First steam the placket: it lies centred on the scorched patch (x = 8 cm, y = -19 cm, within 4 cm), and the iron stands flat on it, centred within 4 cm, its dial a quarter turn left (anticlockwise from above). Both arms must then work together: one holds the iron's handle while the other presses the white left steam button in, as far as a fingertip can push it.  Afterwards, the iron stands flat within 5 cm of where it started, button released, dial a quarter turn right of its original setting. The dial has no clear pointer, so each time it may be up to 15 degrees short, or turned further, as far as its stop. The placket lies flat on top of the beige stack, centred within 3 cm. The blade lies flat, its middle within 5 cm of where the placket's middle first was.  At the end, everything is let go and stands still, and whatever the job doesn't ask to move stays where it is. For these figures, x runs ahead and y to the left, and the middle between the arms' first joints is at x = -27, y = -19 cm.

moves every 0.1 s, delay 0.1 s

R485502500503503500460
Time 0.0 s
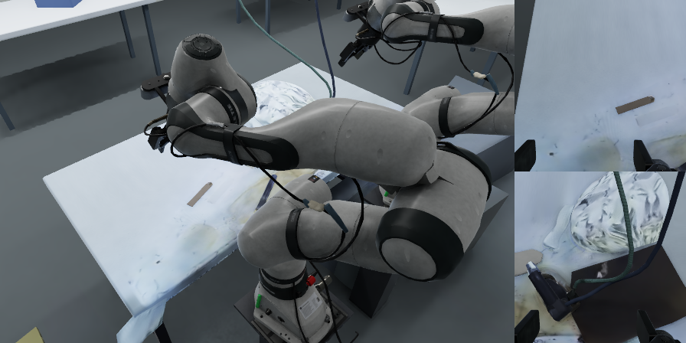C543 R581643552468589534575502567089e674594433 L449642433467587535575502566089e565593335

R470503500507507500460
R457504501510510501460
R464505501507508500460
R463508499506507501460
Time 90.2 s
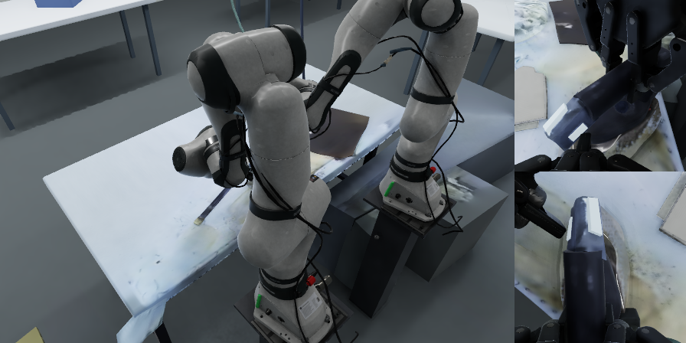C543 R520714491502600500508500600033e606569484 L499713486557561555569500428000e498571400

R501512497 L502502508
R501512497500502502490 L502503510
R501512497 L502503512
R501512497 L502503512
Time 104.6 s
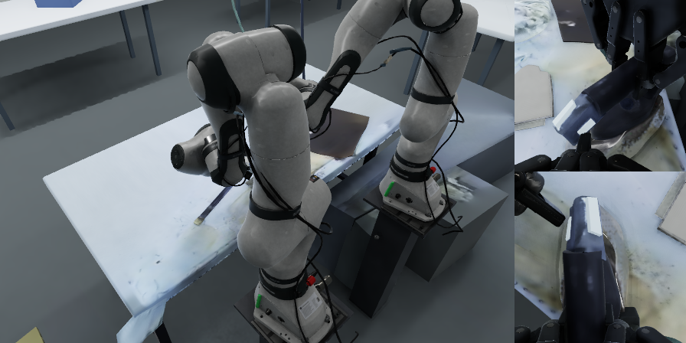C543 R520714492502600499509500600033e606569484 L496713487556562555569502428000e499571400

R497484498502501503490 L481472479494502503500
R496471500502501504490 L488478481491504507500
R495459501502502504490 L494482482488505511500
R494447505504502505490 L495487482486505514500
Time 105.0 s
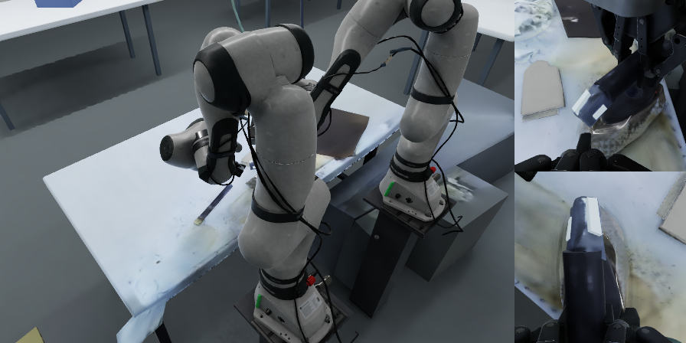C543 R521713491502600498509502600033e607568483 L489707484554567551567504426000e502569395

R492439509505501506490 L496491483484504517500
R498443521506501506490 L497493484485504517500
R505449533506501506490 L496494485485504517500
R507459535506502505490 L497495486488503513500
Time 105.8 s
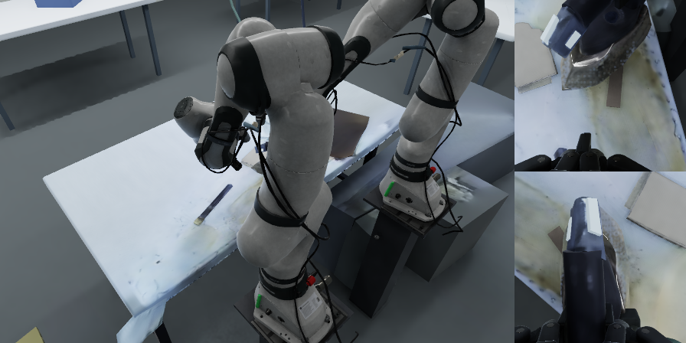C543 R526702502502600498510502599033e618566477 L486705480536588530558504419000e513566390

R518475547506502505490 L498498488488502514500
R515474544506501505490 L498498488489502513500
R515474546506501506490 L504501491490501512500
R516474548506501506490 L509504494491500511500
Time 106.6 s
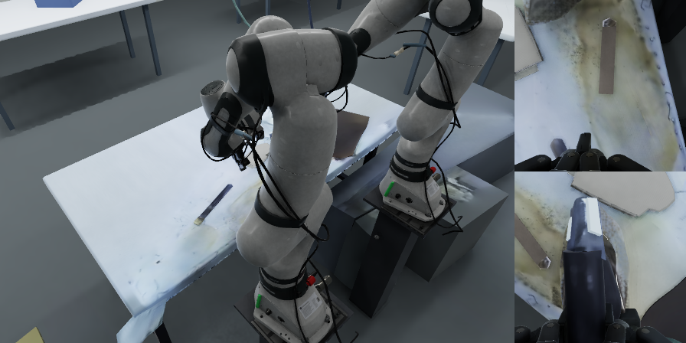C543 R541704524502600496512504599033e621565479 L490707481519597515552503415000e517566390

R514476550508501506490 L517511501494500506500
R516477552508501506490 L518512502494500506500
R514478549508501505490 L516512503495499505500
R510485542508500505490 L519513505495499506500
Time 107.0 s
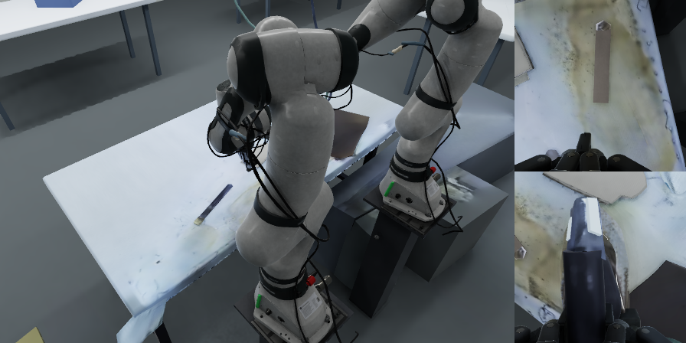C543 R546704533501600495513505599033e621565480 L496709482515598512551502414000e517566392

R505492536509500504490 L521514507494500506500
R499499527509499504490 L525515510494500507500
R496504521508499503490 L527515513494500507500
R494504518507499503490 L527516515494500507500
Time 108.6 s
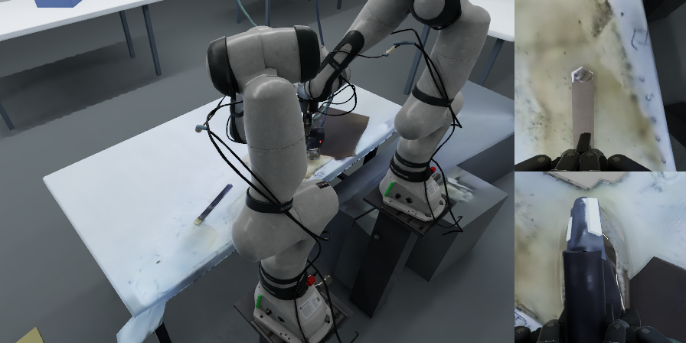C543 R550715538501600496512503599033e616567488 L518727490502600500547499412000e505575413

R500506499504501501490 L497511505
R500507499504501501490 L496509504
R500507499504501501490 L495507504
R500507499504501500490 L494504503
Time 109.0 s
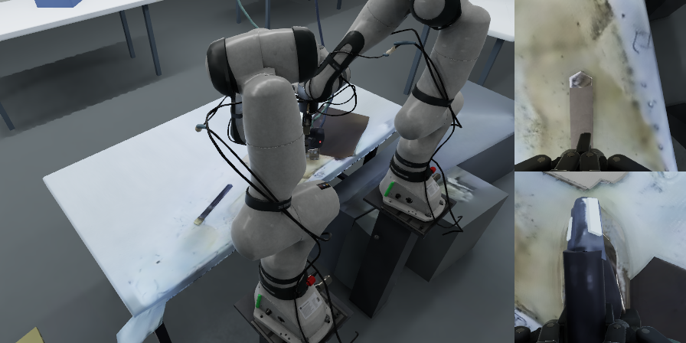C543 R550715538501600497512503599033e616567488 L519730491502600500548499412000e505576415

R500506499503501500490 L493502503
R500506500503501501490 L493501503
R500506500503501501490 L493501503
R500506500503501501490 L494501502
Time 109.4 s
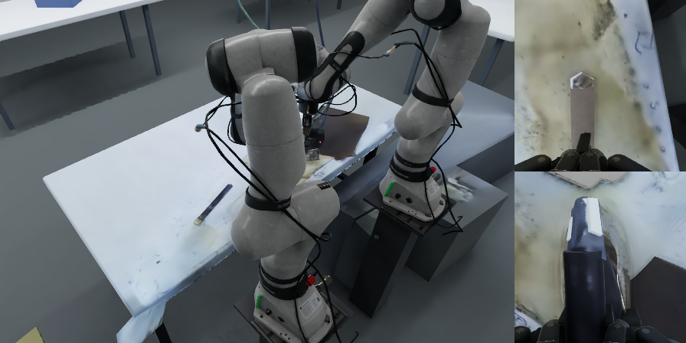C543 R550715538501600497512503599033e616567488 L519731491501600501548500412000e504577416

R500506500503501501490 L496501501
R500506500503501501490 L498501499
R500506500503501501490
R500506500503501501490
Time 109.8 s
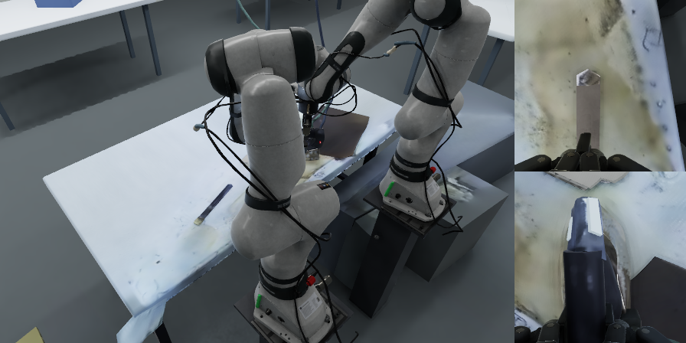C543 R550715538501600497512503599033e616567488 L518731492501600501549501413000e504577416

R500506500503501501490
R500506500503501501490
R500506500503501501490
R500506500503501501490
R500506500503501501490
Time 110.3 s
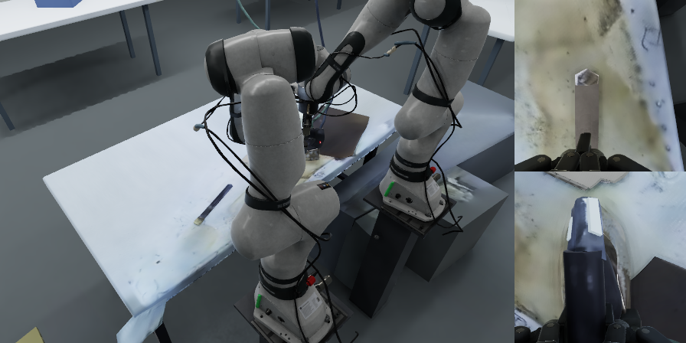C543 R550715538501600497512502599033e616567488 L518731491500600500549500413000e504577416

R500506500503501501490
R500506500503501501490
R500506500 L500499500500500500540
R500506500 L500499500500500500540
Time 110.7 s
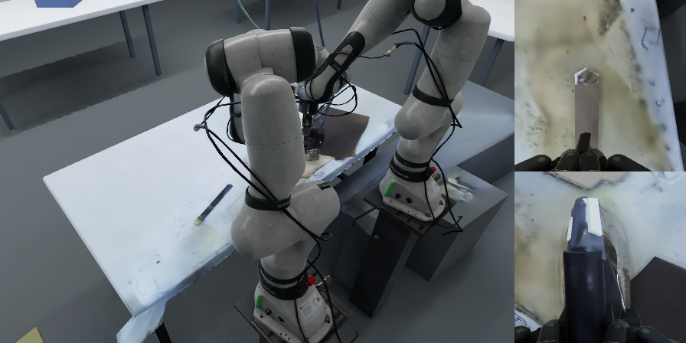C543 R550715538501600497512502599033e616567488 L518731491500600500549500413003e504577416

R500506500 L500499500500500500540
R500506500 L500499500500500500534
R500506500 L500499500500500500525
R500506500 L500499500500500500515
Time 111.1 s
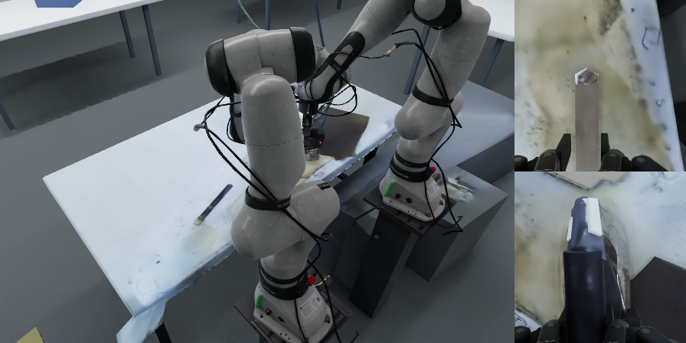C543 R550715538501600497512502599033e616567488 L518731492500600500549500413041e504577416

R500506500 L500499500500500500506
R500506500
R500506500
R500506500
R500506500
R500506500
R500506500
R500506500
R500506500
R500506500
R500506500 L501502500500501500500
R500506500 L501505500
R500506500 L501507500
R500506500 L501510500500502500500
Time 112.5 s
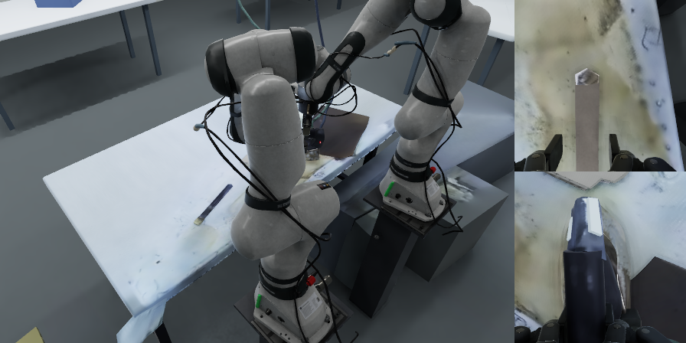C543 R550715538501600498512502599033e616567488 L518731492500600500549500413047e504577417

R500506500 L500513500
R500506500 L500514501
R500506500 L500516501
R500506500 L501516503
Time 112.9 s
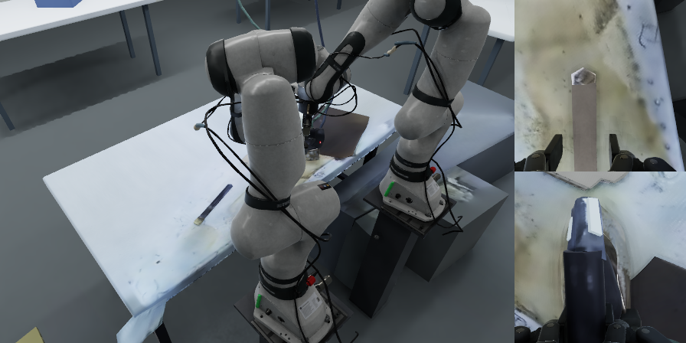C543 R550715538501600498512502599033e616567488 L518732491499600499547500412047e504578417

R500506500 L501516504
R500506500 L502516505
R500506500 L502516505
R500506500 L502516506
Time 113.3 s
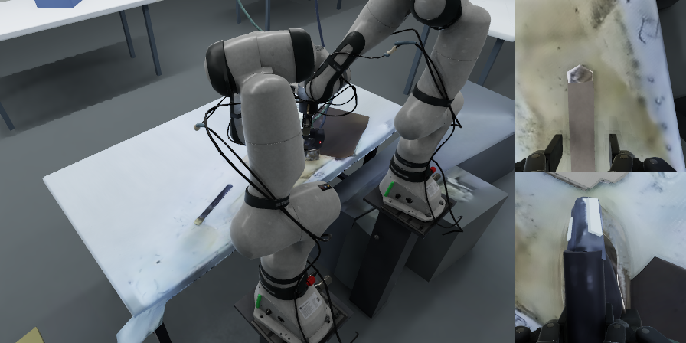C543 R550715538501600498512502599033e616567488 L518734490499600498547499412047e503579419

R500506500 L502516506
R500506500 L503516506502500498500
R500506500 L503516506502500498500
R500506500 L503514506502500498500
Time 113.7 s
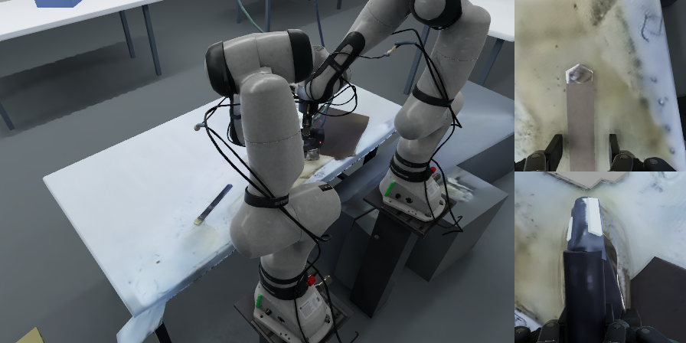C543 R550715538501600498512502599033e616567488 L517736490499600498547499412047e503580420

R500506500 L503513506502500498500
R500506500 L500500500500500500500
R500506500
R500506500
R500506500
R500506500
R500503500501500500531 L502499502501500499460
R500500500500500500531 L503499504502500498460
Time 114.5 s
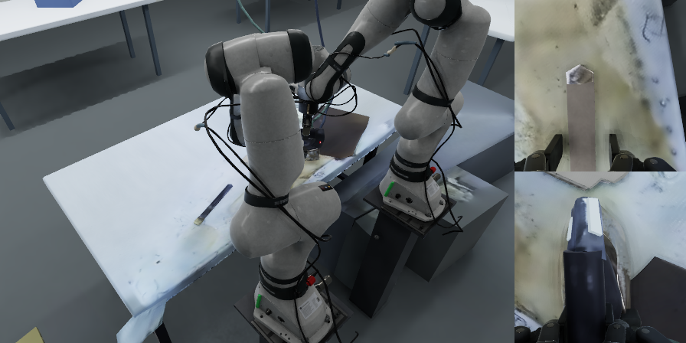C543 R550715538501600498512502599033e616567488 L518736491499600498547499412045e503580421

R500500500500500500531 L503499504502500498460
R500500500500500500524 L502500503502500498467
R500488500500499500515 L502501502502499498476
R500477500501499500507 L501501502502499498476
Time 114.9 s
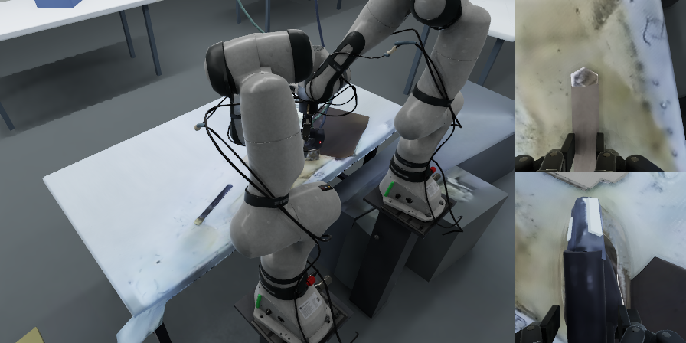C543 R550715538501600498512502599065e617567487 L518736491499600498546499411024e503580420

R501477500 L501501502502499498476
R501471499501498500500 L501501502
R502470498 L501501502
R503470498 L502501500
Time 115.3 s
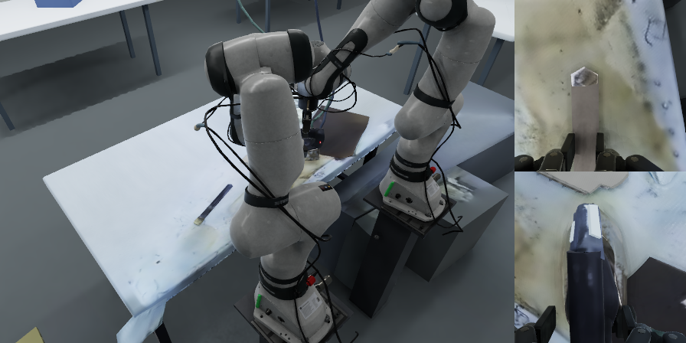C543 R549709538501600499511501599065e619566484 L518736492499600500547500412024e503580420

R503477498 L502502499
R503479498501499501500 L503502497
R503482498 L502502498
R503484498 L502502498
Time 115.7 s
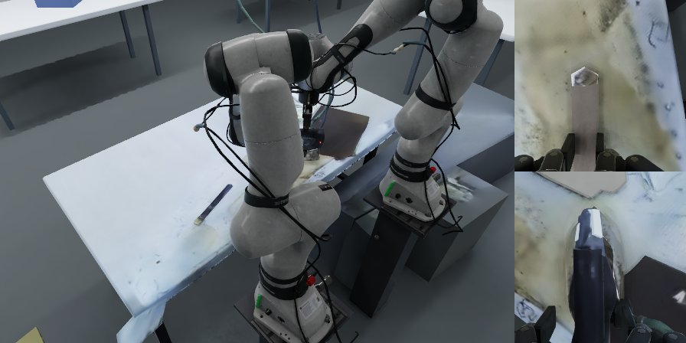C543 R549703538500600500510500599065e623565480 L518736492500600500548500412024e503580420

R504485498 L502502498
R504485498500499500500 L502502498
R504485498 L501501498
R503485498
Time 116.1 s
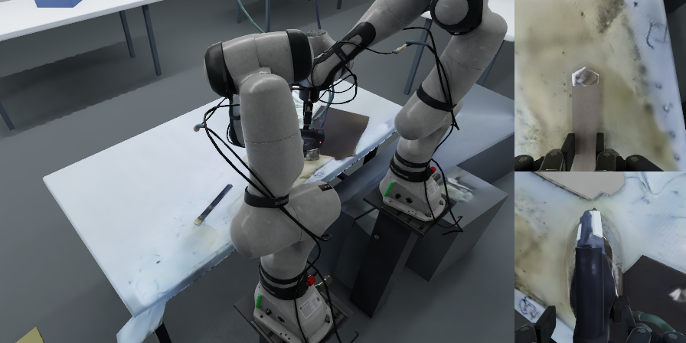C543 R549701538500600500510500600065e624565478 L518736492500600500548500412024e503580420

R503488498
R502490498
R502493499
R502494499
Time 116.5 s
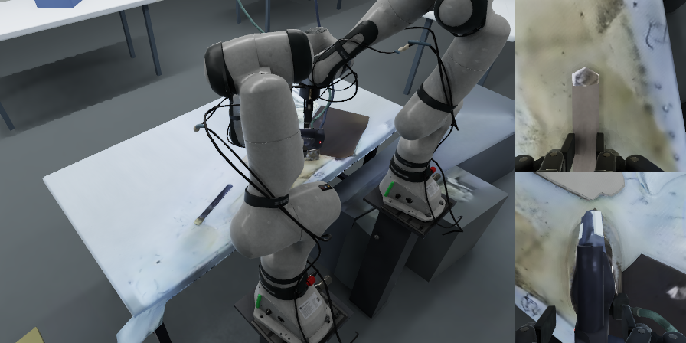C543 R549699538500600501510499600065e626565476 L518736492500600500548500412024e503580420

R502495499
R502495499
R502496499
R501497499
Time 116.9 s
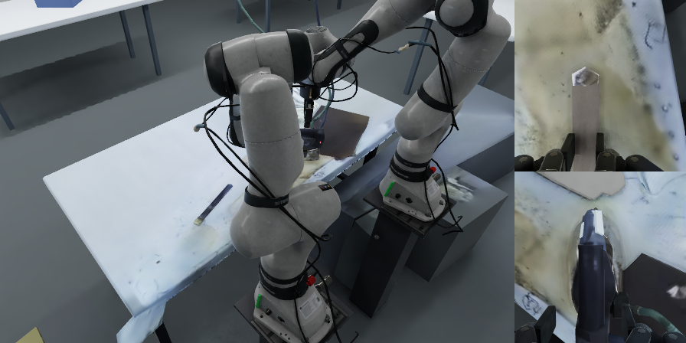C543 R550698538500600500509500600065e626565476 L518736492500600500547500412024e503580420

R501498499
hold
hold
hold
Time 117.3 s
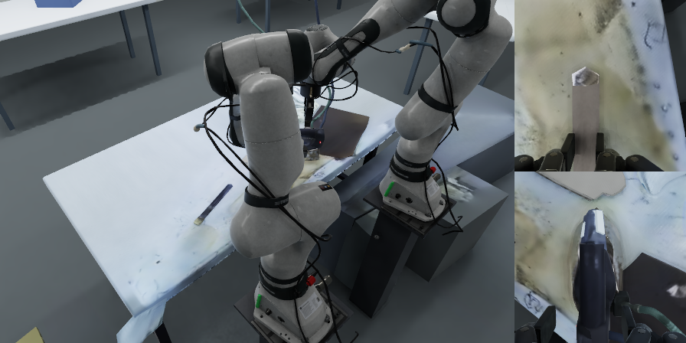C543 R550697538500600500509500600065e627565475 L518736492500600500547500412024e503580420

hold
L499486500
L499471501
L494463513500496501490
L484457525500492503490
L478464537500488504490
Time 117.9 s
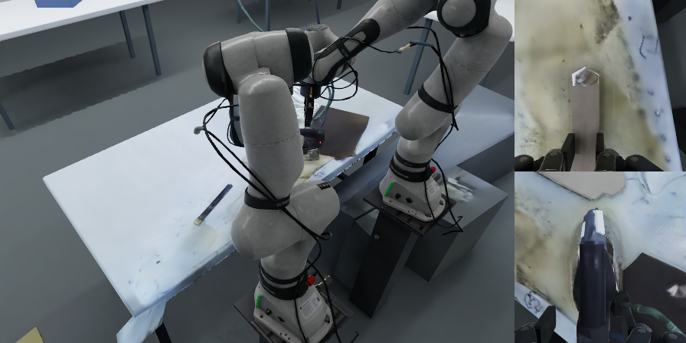C543 R550697538500600500509500600065e627565475 L520732493504600500550498413024e502579418

L476474547499486504490
L477484552499484503490
L483492542499486502490
L485498544498485502490
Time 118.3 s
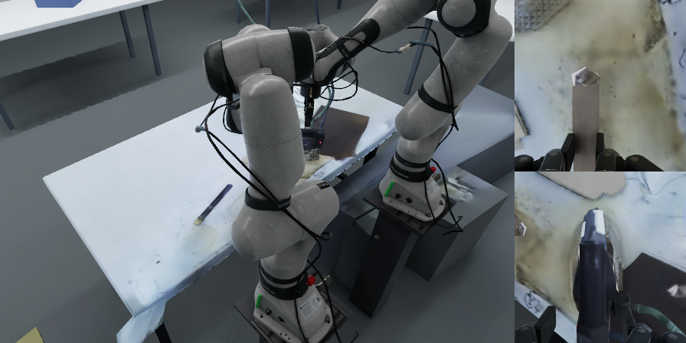C543 R550697538500600500509500600065e627565475 L514725503502600502559501420024e503578417

L485501546498484501490
L483500552498482502490
L486499544498485502490
L485499546498485502490
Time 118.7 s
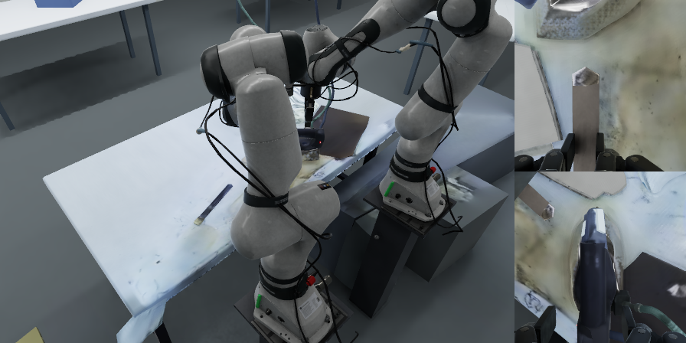C543 R550697538500600500509500600065e627565475 L510725513502600502570500428024e500582422

L484499547498484502490
L482499548498483502490
L483499544498485502490
L487507535498488502490
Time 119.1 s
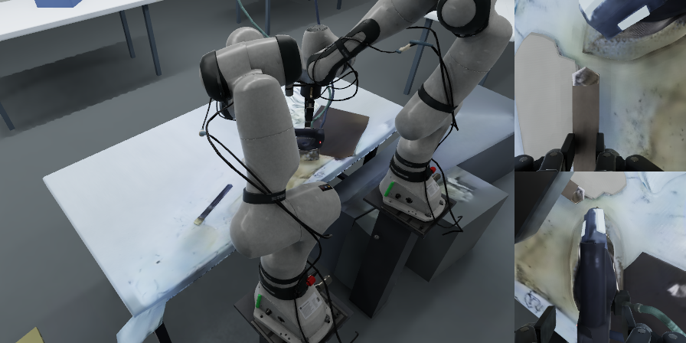C543 R550697538500600500509500600065e627565475 L506725523502600502578499438024e499587428

L490512526498491502490
L493515519498493503490
L493514516498494503490
L493509514498495503490
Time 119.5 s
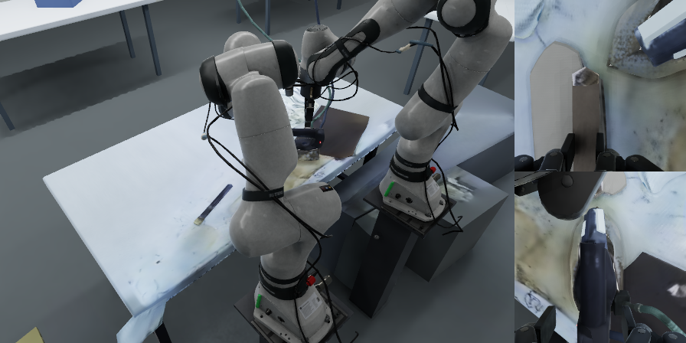C543 R550697538500600500509500600065e627565475 L504728529503600501582498443024e497592432

L492507513499496504490
L492506512499497504490
L492505511499497504490
L492505511499497504490
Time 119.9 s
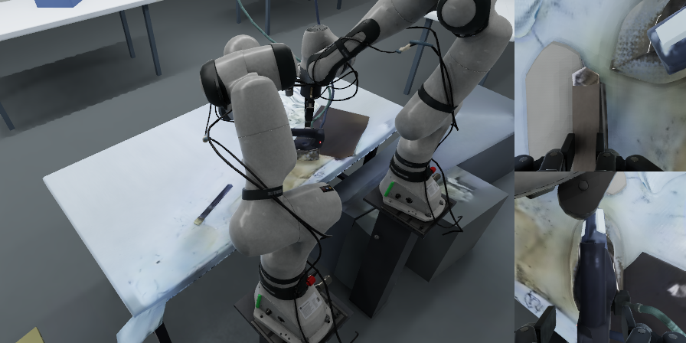C543 R550697538500600500509500600065e627565475 L505732529504600500583497444024e497594435

L492506511500497504490
L492504511500497504490
L492502511500498504490
L492500512500498505490
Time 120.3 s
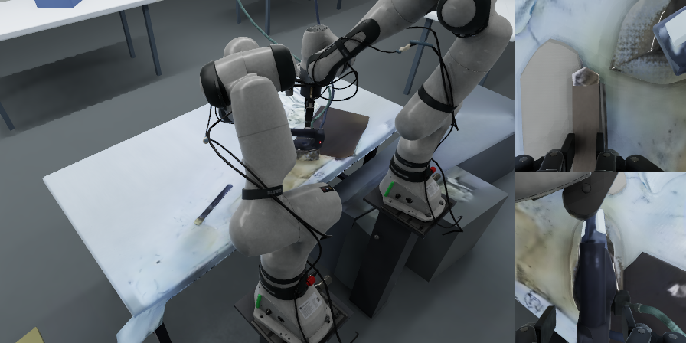C543 R550697538500600500509500600065e627565475 L505734529504600500583496444024e497595435

L492498512501498505490
L491498512501498505490
L491498511501498505490
L492499510500498504490
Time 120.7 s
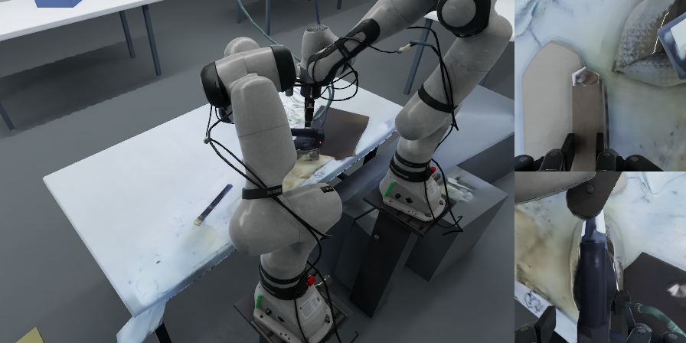C543 R550697538500600500509500600065e627565475 L504734530503600500584498445024e497596436

L495500506500499503490
L497500502
L498501499
L499500497
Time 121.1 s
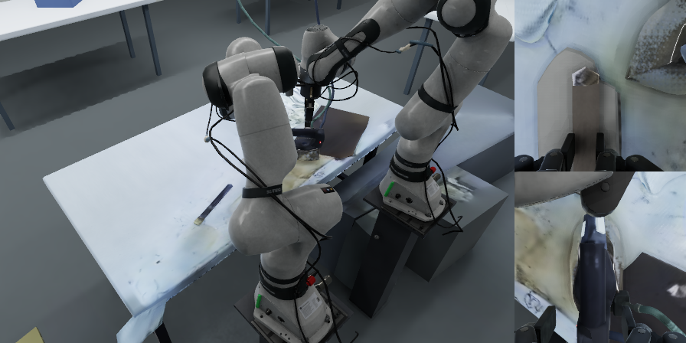C543 R550697538500600500509500600065e627565475 L503734533500600501584501446024e498597437

L499499497
L500499498
hold
hold
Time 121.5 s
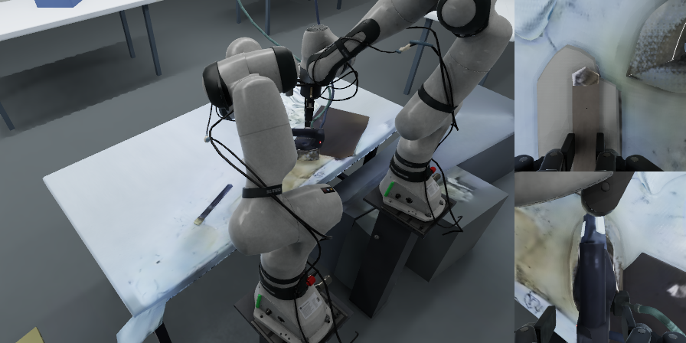C543 R550697538500600500509500600065e627565475 L502734532500600500584500446024e498597437

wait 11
L500499499500500500523
L500499499500500500523
L500499499500500500523
L500499499500500500515
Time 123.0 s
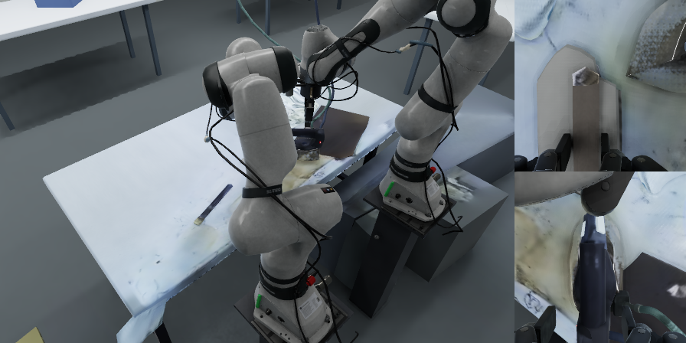C543 R550697538500600500509500600065e627565475 L502734532500600500584500446041e498597437

L500499499500500500506
hold
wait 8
L500485499
L500470500
